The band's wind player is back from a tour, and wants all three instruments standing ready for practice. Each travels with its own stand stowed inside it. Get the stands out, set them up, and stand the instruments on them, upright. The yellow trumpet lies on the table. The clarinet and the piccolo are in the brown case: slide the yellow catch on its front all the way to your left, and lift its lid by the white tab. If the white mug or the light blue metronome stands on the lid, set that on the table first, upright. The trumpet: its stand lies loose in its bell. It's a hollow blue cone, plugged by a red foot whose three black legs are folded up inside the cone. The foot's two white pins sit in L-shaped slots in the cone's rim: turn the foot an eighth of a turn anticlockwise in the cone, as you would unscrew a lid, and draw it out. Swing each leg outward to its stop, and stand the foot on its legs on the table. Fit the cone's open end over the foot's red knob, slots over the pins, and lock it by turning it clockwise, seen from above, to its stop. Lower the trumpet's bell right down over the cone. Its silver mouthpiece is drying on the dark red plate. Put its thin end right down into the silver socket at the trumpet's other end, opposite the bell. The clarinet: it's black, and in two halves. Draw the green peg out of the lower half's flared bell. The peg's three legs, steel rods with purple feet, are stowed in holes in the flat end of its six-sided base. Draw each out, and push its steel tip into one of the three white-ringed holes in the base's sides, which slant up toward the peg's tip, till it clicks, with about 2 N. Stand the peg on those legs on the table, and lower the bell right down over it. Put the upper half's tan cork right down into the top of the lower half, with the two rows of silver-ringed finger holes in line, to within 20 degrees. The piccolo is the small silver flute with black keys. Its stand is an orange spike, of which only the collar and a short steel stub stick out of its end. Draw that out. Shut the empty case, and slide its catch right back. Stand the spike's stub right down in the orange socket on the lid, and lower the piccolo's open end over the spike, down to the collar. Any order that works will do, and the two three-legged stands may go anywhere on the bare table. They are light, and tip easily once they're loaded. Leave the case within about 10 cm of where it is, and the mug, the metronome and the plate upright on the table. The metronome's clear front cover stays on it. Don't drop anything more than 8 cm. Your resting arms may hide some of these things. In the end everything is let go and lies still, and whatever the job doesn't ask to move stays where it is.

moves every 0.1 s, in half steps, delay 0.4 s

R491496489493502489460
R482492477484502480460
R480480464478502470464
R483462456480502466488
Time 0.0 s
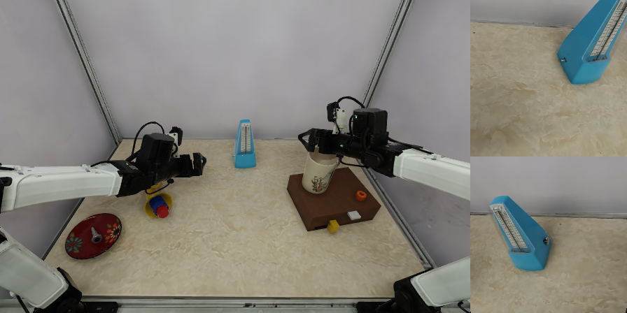C540 R558596400454535582588532535095 L464614389533550580594473478094

R497474451477504461493
R510492444473504460500
R513504454477504467500
R516506459480502470500
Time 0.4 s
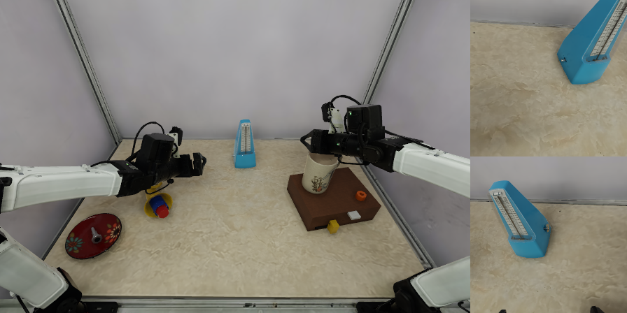C540 R555596397457544579590528533048 L464614389533550580594473478094

R515508463484502473500
R511502466485500476500
R507496473488498479500
R506496481491498482500
